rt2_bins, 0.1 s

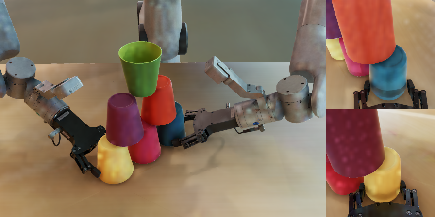R 505 -134 20, 52 73 -43, 81 -58 0, 67. L 422 27 20, -16 -88 -44, -98 18 0, 70. Camera 985 -29 556, -77 2 -64, 3 100 0

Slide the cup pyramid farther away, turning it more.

0 128 128 128 128 128 128 51 129 137 128 128 128 128 0
